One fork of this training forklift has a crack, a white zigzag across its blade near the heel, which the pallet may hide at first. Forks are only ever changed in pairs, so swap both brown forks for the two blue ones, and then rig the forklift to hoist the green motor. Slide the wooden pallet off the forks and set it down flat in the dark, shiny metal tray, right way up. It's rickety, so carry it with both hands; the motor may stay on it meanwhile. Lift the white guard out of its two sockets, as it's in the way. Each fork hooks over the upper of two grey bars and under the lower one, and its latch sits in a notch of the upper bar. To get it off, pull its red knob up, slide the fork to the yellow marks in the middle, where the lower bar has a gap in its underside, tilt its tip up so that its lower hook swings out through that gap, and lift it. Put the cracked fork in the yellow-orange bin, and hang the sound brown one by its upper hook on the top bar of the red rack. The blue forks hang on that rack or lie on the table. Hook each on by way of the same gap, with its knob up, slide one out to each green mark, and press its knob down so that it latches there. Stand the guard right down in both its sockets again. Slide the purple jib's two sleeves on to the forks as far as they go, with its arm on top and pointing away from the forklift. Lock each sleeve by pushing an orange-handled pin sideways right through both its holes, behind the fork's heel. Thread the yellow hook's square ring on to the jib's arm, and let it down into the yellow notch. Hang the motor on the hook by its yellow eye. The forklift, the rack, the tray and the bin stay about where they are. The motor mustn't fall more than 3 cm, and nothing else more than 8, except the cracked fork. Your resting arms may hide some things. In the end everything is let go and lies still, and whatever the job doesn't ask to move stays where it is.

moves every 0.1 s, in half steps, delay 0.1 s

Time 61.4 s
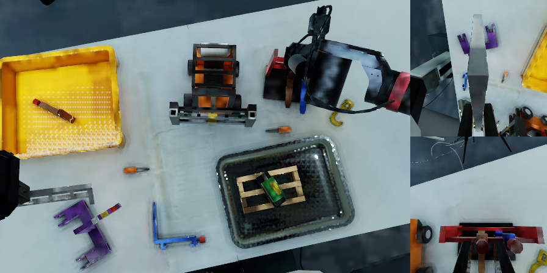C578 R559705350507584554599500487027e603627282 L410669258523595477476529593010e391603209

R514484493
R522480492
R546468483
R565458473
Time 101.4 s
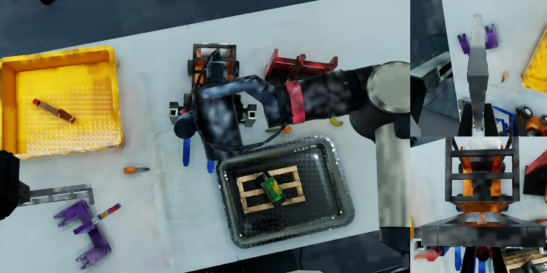C578 R501695311500593536600501497016e565625292 L410669258523595477476529593010e391603209

R499506496502500500490
R499506496504500501490
R498504498
hold
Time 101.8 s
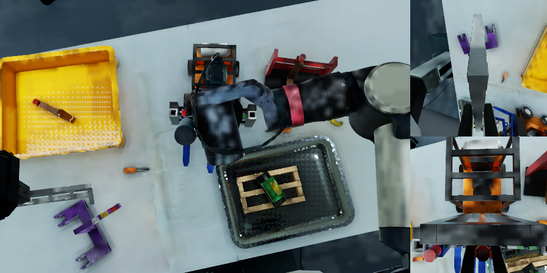C578 R501696310500592538600501498016e564626292 L410669258523595477476529593010e391603209

hold
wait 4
R501502496508500500490
R501500494516500499490
R501500494516500499490
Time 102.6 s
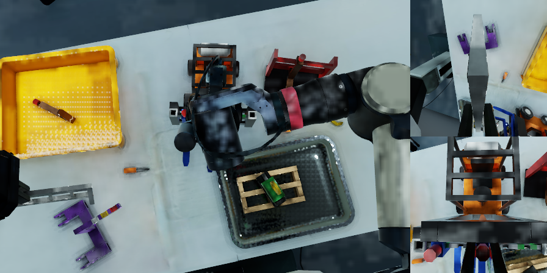C578 R501696310500590544600501498016e563626292 L410669258523595477476529593010e391603209

R499500496513500499490
R499498496511498498490
R499498496512498501490
R499498496512500501490
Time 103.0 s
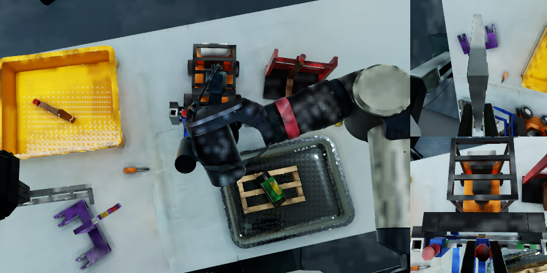C578 R501696309501586551600501498016e562627292 L410669258523595477476529593010e391603209

R499498496510500500490
R499496496510500500490e484486501
R499496496513500499490e482482500
R498496498508498500490
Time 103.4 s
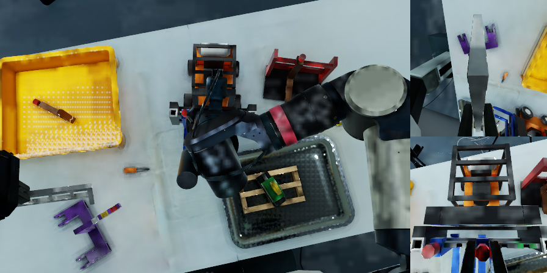C578 R501696309501581559600500497016e559626292 L410669258523595477476529593010e391603209

R498496500
R500496500
R504496499
R511498498e505478503
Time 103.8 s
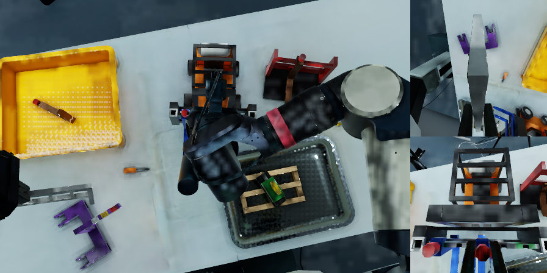C578 R501696309501580560600501498016e559625292 L410669258523595477476529593010e391603209

R516498499e507476504
R520498500
R525500499
R525500499
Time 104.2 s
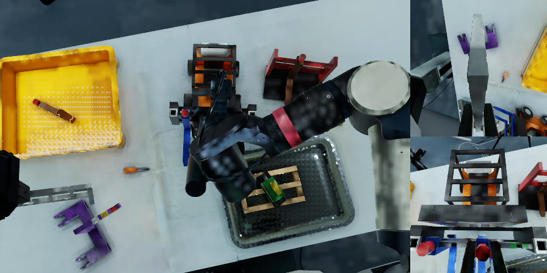C578 R504696308500580560600501498016e560622292 L410669258523595477476529593010e391603209

R522500501498500500490
R522502501
R521500498
R521500498e514484501
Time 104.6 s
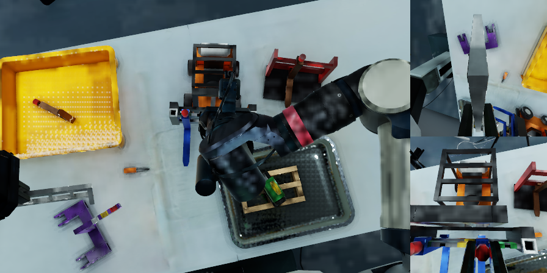C578 R508696308500580559600501498016e564621293 L410669258523595477476529593010e391603209

R521500498e514484501
R515500499
R512500501
R515500499
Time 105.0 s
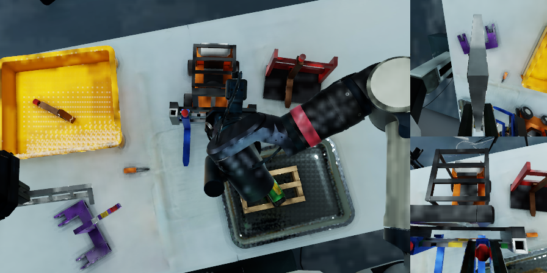C578 R512696308500580559600501498016e566620293 L410669258523595477476529593010e391603209

R513500499
R513500499
R515500499498502500490
R515500499
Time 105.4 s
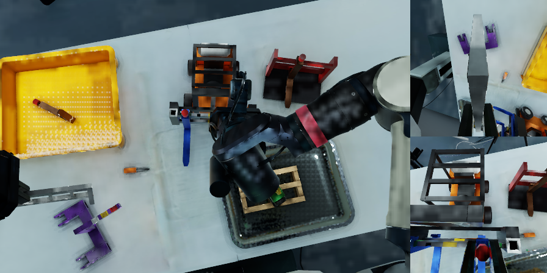C578 R514696308501581559600501498016e569619293 L410669258523595477476529593010e391603209

R508500500
R508500500
R510500500
R510500500
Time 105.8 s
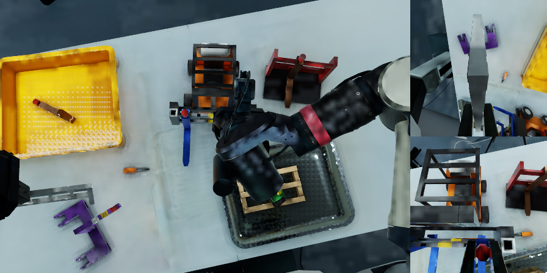C578 R516696308501581559600501498016e570619293 L410669258523595477476529593010e391603209

R508500500
R508500500
R506498499
hold
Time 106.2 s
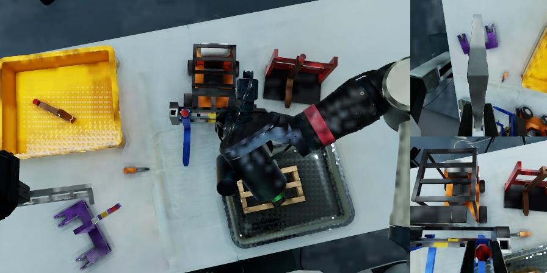C578 R517696308501581559600500498016e571619293 L410669258523595477476529593010e391603209

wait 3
R500502500
R500504500
R500506500
R500508500
R498508500
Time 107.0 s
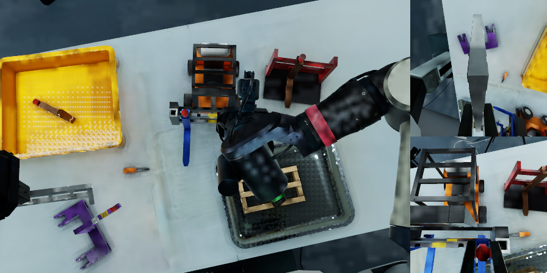C578 R518696308501581559600501498016e572619293 L410669258523595477476529593010e391603209

R498506500
R500506500
R500506500
R498506500
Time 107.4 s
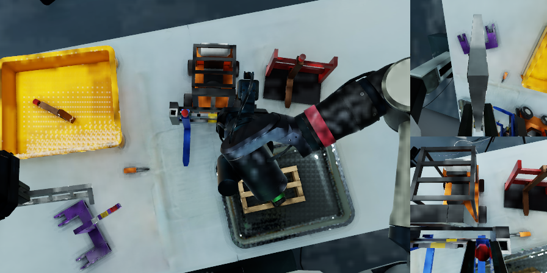C578 R518697308501581559600500498016e572619293 L410669258523595477476529593010e391603209

R498508500
R500508500498500500490
R500506500
R500504500
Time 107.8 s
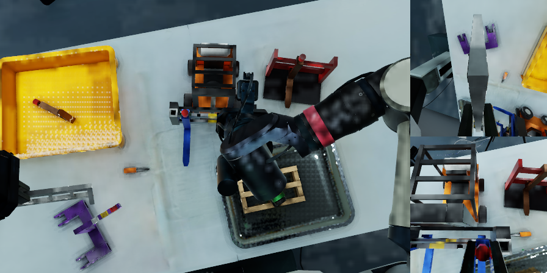C578 R517698308501581559600500498016e572620293 L410669258523595477476529593010e391603209

R500504498
R500504498
R500504498
R500504498
R500504498
R500504498
R500504498
R500504498500500502514
R500504498500500502513
R500504500498500500509
hold
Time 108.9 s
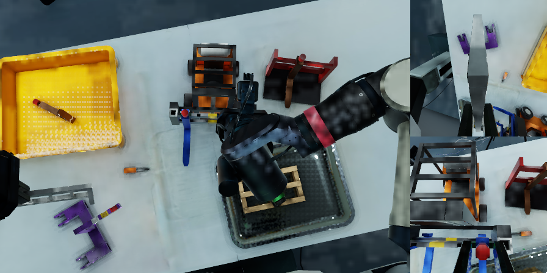C578 R517698308501581558600501498027e572620293 L410669258523595477476529593010e391603209

hold
hold
R500468482
R501440459
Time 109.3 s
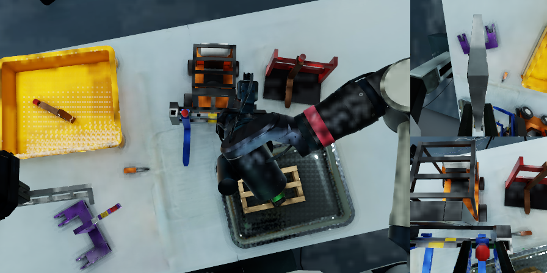C578 R518698307501582558600500498027e572619293 L410669258523595477476529593010e391603209

R502446470
R507466487
R528466502
R543460507e547452490
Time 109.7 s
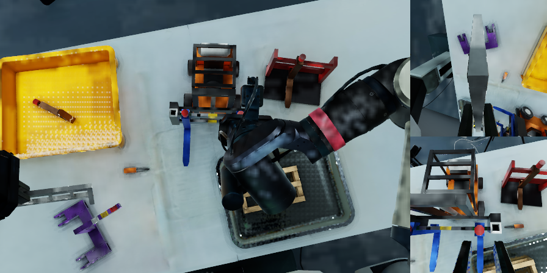C578 R519688302501582558600500498027e574614292 L410669258523595477476529593010e391603209

R564444516e576438477
R580432519
R585428522
R586428520
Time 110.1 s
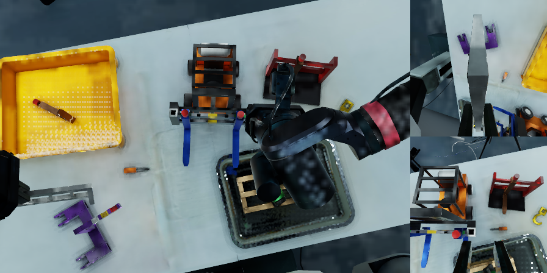C578 R533677305501582557600500499027e589603287 L410669258523595477476529593010e391603209

R550456513
R513486505
hold
hold
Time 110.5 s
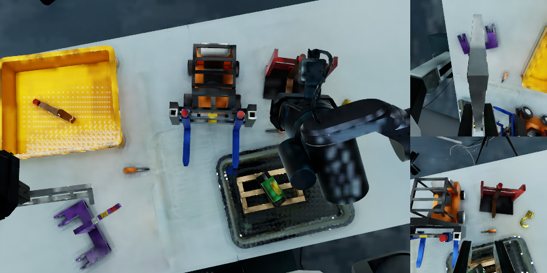C578 R542669307501582558600501498027e602598280 L410669258523595477476529593010e391603209

hold
R498500502e502500500
R490504508501496504500e502504500
R480510516501494506500e502506500
R476514526500494508500e502510502
R468516534502490511500e501514504
R465518542503488513500e501516504
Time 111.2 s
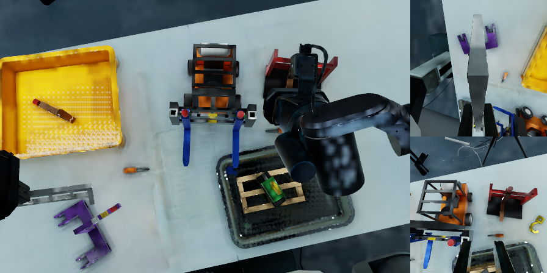C578 R537671311493581559600507503027e602599280 L410669258523595477476529593010e391603209

R461520547503486513500e501520504
R462522553505482513500e501522504
R461524557509480514500e503524505
R469528561512478511500e501528504
